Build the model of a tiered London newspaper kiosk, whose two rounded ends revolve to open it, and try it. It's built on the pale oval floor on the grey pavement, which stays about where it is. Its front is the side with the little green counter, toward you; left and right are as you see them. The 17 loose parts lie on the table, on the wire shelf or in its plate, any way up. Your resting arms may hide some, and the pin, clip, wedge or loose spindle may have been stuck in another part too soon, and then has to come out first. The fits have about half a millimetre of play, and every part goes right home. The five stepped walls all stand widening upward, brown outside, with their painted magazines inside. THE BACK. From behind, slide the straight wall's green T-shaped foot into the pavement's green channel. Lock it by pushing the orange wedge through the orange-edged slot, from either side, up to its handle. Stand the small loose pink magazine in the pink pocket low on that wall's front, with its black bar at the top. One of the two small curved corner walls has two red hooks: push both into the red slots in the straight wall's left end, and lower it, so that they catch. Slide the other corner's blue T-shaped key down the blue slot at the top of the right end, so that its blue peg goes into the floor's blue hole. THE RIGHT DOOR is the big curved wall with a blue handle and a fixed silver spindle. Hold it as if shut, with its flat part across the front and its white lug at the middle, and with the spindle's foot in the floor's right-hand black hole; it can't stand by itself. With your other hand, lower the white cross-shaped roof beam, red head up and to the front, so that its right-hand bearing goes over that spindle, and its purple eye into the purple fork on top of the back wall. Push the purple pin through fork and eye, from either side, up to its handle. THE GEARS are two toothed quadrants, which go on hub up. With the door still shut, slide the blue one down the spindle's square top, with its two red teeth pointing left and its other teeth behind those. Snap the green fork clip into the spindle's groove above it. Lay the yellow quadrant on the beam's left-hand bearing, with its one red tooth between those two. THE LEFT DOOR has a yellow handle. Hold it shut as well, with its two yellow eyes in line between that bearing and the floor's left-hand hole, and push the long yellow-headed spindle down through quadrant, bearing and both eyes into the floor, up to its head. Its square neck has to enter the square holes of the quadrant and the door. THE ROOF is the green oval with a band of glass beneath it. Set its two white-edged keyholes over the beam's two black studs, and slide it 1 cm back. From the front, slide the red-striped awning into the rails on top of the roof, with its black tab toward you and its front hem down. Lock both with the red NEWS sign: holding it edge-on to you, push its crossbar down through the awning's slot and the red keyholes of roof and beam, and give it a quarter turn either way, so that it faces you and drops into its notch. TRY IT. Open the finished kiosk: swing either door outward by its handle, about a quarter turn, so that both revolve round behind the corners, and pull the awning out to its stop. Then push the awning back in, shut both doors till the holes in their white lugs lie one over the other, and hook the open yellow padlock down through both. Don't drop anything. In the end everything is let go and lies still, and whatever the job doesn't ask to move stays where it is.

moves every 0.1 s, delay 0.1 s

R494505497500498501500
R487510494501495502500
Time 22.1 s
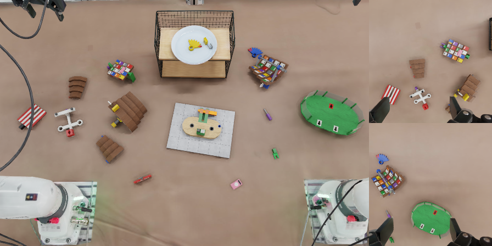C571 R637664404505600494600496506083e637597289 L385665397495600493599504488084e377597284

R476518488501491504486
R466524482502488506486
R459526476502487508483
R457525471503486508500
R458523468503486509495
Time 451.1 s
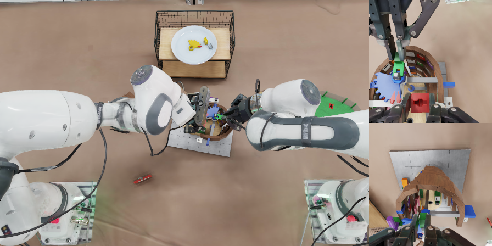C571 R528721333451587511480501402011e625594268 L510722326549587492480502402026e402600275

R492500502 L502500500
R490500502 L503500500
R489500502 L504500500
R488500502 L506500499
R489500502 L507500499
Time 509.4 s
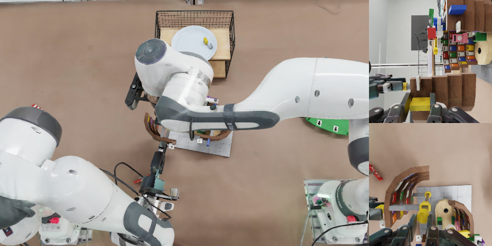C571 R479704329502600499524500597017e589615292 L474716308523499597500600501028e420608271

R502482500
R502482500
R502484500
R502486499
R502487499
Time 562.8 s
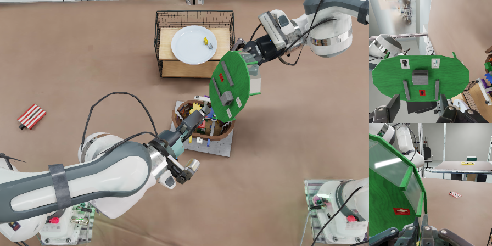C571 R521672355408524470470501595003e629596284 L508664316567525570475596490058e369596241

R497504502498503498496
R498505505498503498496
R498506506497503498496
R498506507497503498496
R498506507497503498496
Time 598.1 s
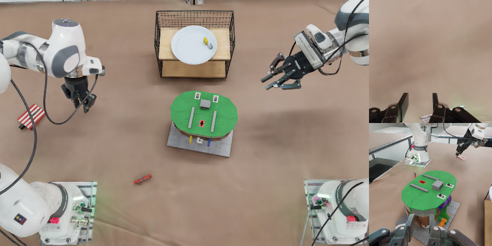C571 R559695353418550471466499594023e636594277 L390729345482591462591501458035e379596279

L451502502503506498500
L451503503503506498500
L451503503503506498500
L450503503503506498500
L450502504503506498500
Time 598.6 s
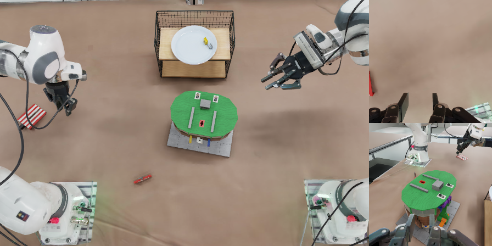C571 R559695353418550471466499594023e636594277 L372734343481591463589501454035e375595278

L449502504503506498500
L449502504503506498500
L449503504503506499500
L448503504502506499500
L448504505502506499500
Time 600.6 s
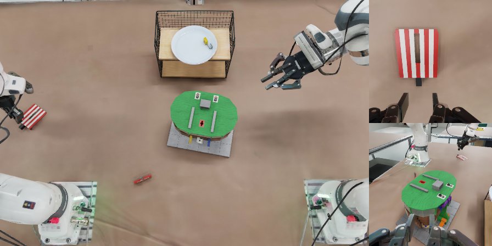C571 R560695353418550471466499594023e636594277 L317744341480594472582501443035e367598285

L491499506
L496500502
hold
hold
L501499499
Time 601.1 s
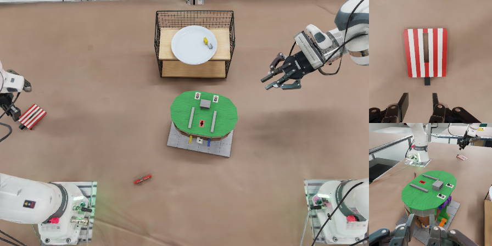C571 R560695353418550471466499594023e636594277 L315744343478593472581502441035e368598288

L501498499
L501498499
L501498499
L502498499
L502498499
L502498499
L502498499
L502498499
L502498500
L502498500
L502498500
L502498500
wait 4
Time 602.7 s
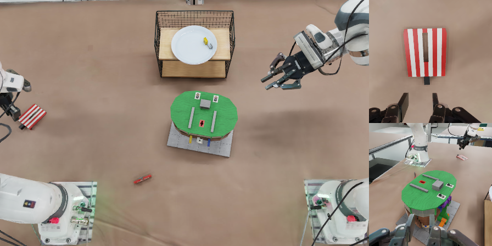C571 R560695353418550471466499594023e636594277 L315743343478593472581502442035e367598287

hold
L501501499
L500506497
L500511496499499499500
L499520494
L498528493498499499500
L497533493
L495536495498499498500
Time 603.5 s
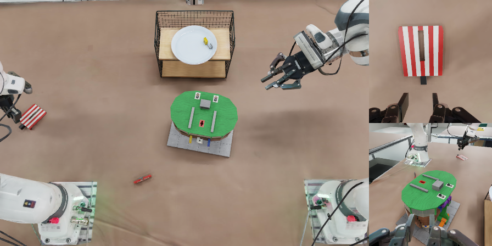C571 R560695353418550471466499594023e636594277 L315746340478593470581500442035e368599289

L495534497
L493531498
L493528499
L493526500
L493525500
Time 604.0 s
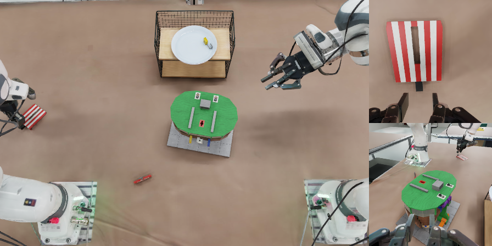C571 R560695353418550471466499594023e636594277 L315753338479593468581498442035e368601295

L493525499
L494525499
L494524499
L495522499
L496519500
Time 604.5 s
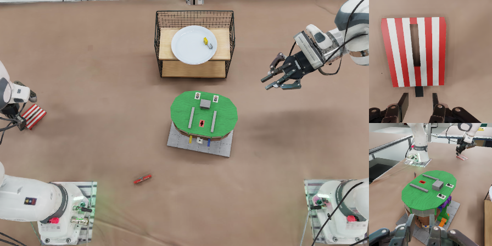C571 R560695353418550471466499594023e636594277 L314758337479593468581498442035e368604299

L496516501
L497514501
L496513502
L496512502
L496512502
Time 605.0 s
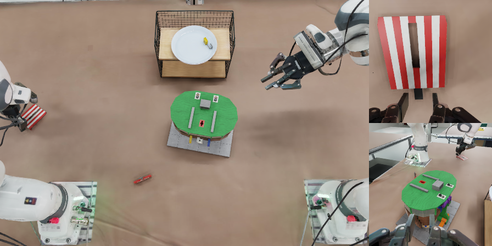C571 R560695353418550471466499594023e636594277 L313759337479593468581498442035e368604301

L496511501
L497509501
L498505502
L499501503
L499498503
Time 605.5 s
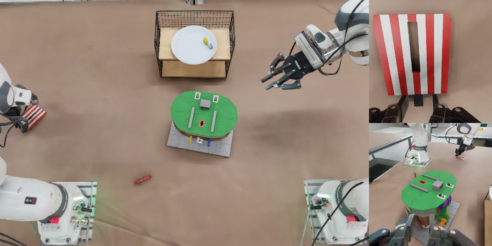C571 R560695353418550471466499594023e636594276 L313763336480593469582498442035e368606304

L499497502
L500498500
L500498499
L501498498
L501498498
L501498498
L501498498
L501498498
L501498498
L501498499
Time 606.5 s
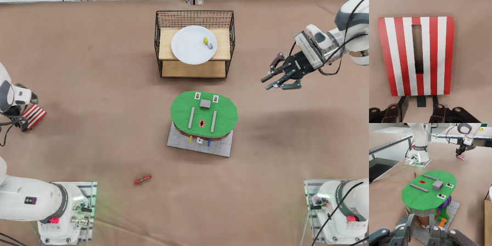C571 R560695353418550471466499594023e636594276 L312762337480593469582498442035e368607304

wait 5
L500498501
L500497501501500501500
L500497501
L500498501
hold
hold
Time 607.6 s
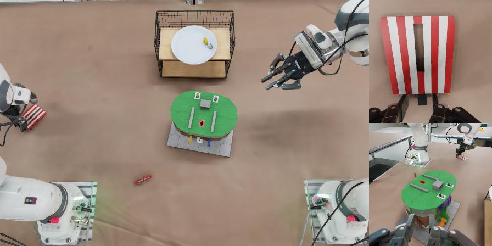C571 R560695353418550471466499594023e636594276 L312762337480593469582498443035e368606304

hold
hold
L500500498
L500501498
L500500498
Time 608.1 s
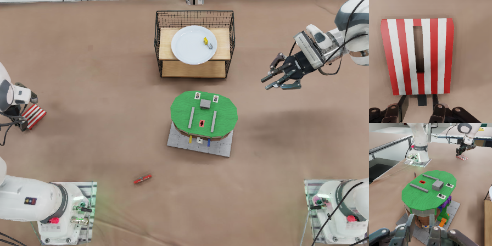C571 R560695353418550471466499594023e636594276 L313761337480593469582499442035e368606304

hold
hold
hold
hold
hold
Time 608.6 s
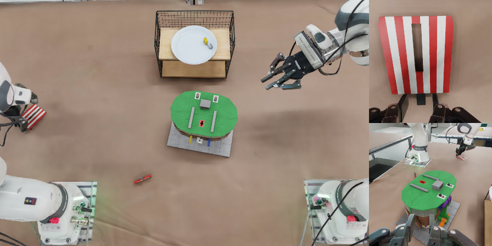C571 R560695353418550471466499594023e636594276 L312762337479593469582499443035e368606303

L500500501501500500465
L500500501501500500465
L500500500500500500466
L500501500500500500481
L500501500500500500487
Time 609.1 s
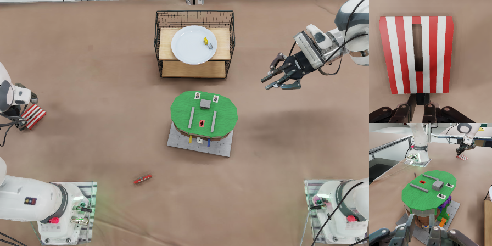C571 R560695353418550471466499594023e636594276 L313761337479593469582499443013e368605302

L500501501500500500487
L500501501500500500487
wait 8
L500494501
L500487501
L501465500
L502444498
L514426494501498499490
L527415491502496498490
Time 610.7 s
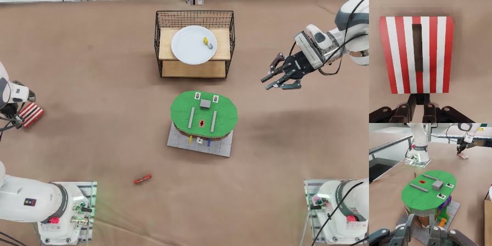C571 R560695353418550471466499594023e636594276 L312754337477592468581500442013e368603296

L539412487503495497490
L546413482504495496490
L551417480504496496490
L553421479504496497490
L560432477503496499490
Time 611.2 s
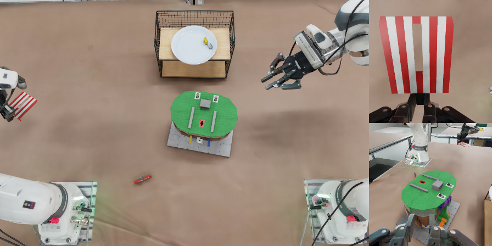C571 R560695353418550471466499594023e636594276 L327721334482593469585499447013e362595258

L566441475503495499490
L577458472502495499490
L584471471502494498490
L588482469501494497490
L589488468501495497490
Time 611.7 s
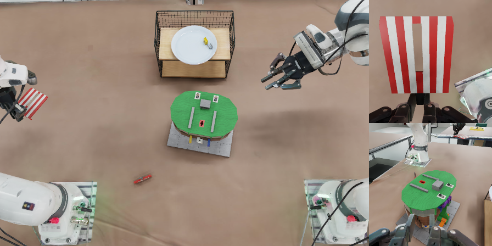C571 R560695353418550471466499594023e636594276 L354705326483594472588502452013e359599235

L588490468501495497490
L588490468501495498490
L587490468501494498490
L587490468500494497490
L587491467500495497490
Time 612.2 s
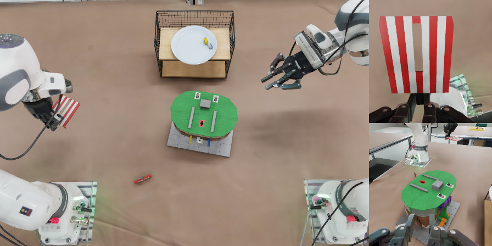C571 R560695353418550471466499594023e636594276 L383704317485595474590502458013e357602228

L586491467500495497490
L587492468500495498490
L588493471500495497490e513491514
L591494473500495497490
L593495475499495498490
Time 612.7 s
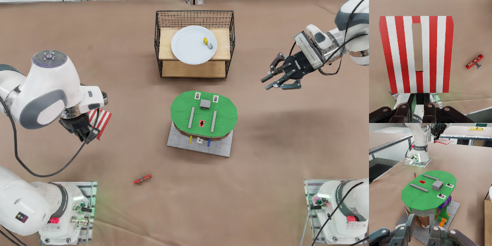C571 R560695353418550471466499594023e636594276 L417703304489597477593502464013e357601230

L595497476497495498490
L598498476496495498490
L600501475495495498490
L601502474494495499490
L602504472494495499490
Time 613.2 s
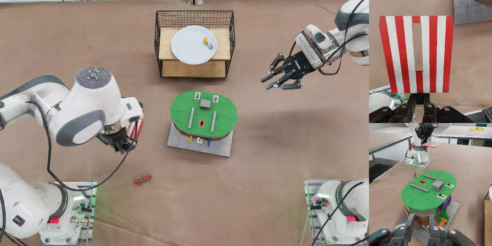C571 R560695353418550471466499594023e636594276 L444702297492598480595502470013e364598236

L603505471494496499490
L603506469494496498490
L603506468493495498490
L602511467493495498490
L601516468493495498490
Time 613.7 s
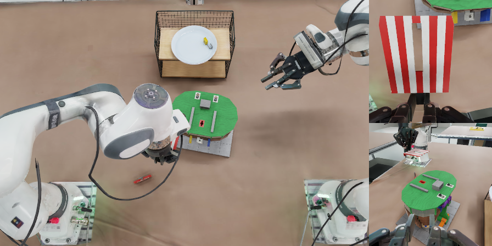C571 R560695353418550471466499594023e636594276 L476704288494598482597501476013e380594251

L576527484494496499490
L552537501494497500490
L531532510495499501490
L520523512495499501490
L515510508496500500490
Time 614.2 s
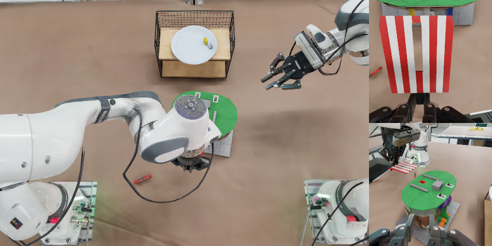C571 R560695353418550471466499594023e636594276 L496714284496598479598499480013e395596266

L513501504
L511498502
L510498501
L509498501
L509499501
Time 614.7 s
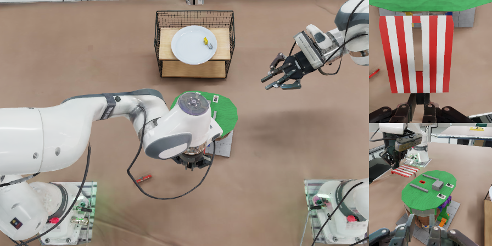C571 R560695353418550471466499594023e636594276 L497716286496597477598499481013e397597269

L508499500
L506501500
L503502499
L501502498
L499501498
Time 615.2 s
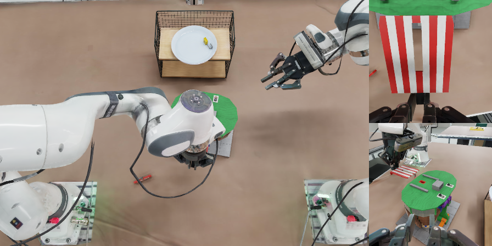C571 R560695353418550471466499594023e636594276 L500716286497597476598498481013e398597270

L499499499
L498498499
L498498500
L498499500
L498499500
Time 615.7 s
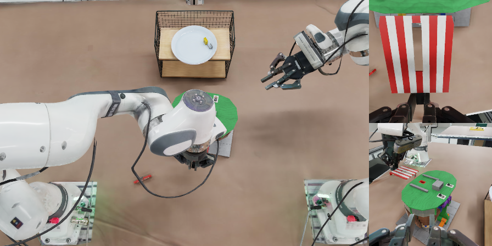C571 R560695353418550471466499594023e636594276 L500715286497597475598498480013e399598271

L498499500
L498499500
L498499500
L498499500
L498499500
L498499500
L498499500
L498499500
L498499500
L499501501
L499503503501499501490
L500507504501499502490
L501510506501499503490
L503512507501498503490
L505514507500498503490
L507514506499497503490
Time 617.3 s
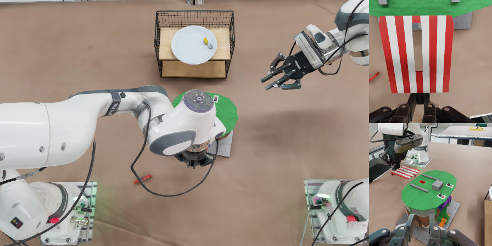C571 R560695353418550471466499594023e636594276 L499716288495597478598500478013e399598271

L508512506499497502490
L509510506499497502490
L511508505499497501490
L511506504499497501490
L511506503499497501490
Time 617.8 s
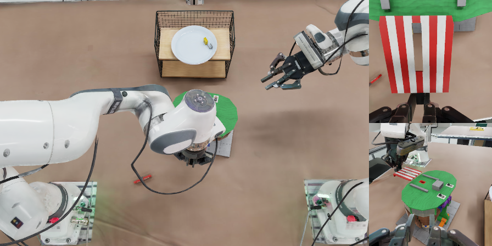C571 R560695353418550471466499594023e636594276 L498718289494597478598502478013e400598272

L511507502498497501490
L510507502498497501490
L509507502498498501490
L507506501
L505503499
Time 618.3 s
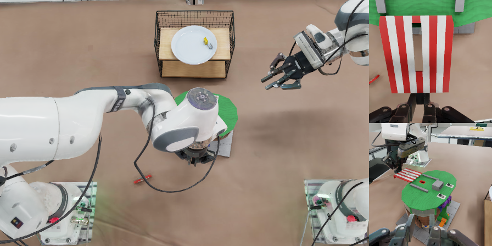C571 R560695353418550471466499594023e636594276 L500719290494597477598502480013e402599274

L502500498
L499498497
L497498498
L497498499
L497498500
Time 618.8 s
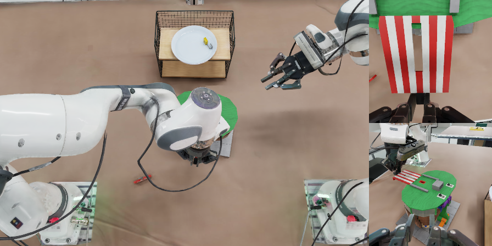C571 R560695353418550471466499594023e636594276 L502720290493597476598502480013e403600276

L497498500
L497498500
L497498500
L497498500
L497498500
L497498500
L498498500
L498499500
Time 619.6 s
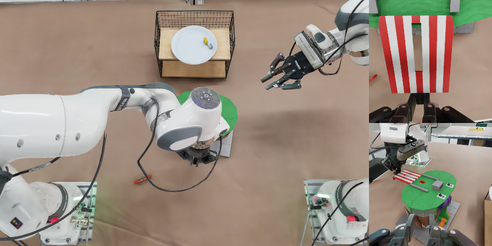C571 R560695353418550471466499594023e636594276 L501719290493597476598502480013e403600275

L498500500
L498501500
L499502500
hold
hold
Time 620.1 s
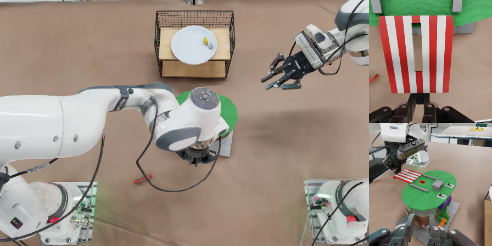C571 R560695353418550471466499594023e636594276 L501719290493597477598503480013e403600275

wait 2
L503501500500499498490
L504502499
L504502499
L502501499
L502501498
L502500498
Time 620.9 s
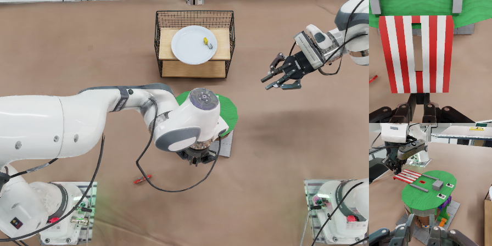C571 R560695353418550471466499594023e636594276 L501720290494597477598502481013e403600275

L502500499
hold
L502500500
L502500501
L502500502
L502500503
L502500504
L502500503
L502500503
L502500503
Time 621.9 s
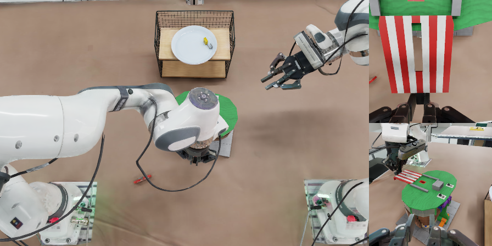C571 R560695353418550471466499594023e636594276 L501720291494597477598501481013e403600275

L502500503
L502500502
L503500501
L503500501
L503500500
L503500500
L503500500
L503500500
L502500500
hold
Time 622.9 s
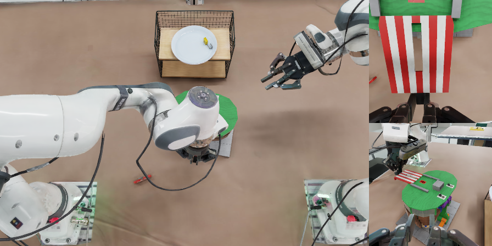C571 R560695353418550471466499594023e636594276 L501720291495597477598501482013e403600275

hold
hold
hold
hold
hold
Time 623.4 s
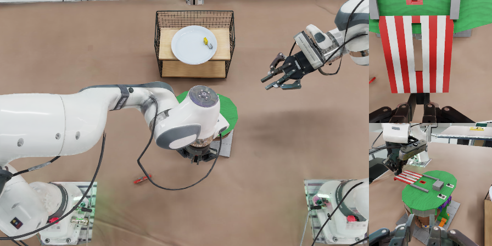C571 R560695353418550471466499594023e636594276 L502720292495597477598501481013e403600276

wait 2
L499500501
L499500502
L500501504
L501501506
L501501508
L501501509
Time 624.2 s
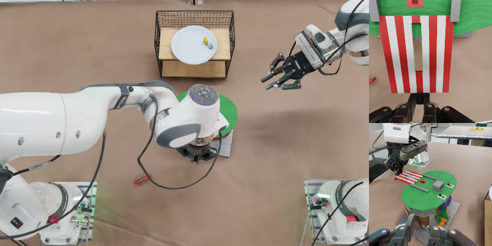C571 R560695353418550471466499594023e636594276 L502720293495597476598501481013e403600276

L502501510
L502500511
L502501512
L502501513
L501501511
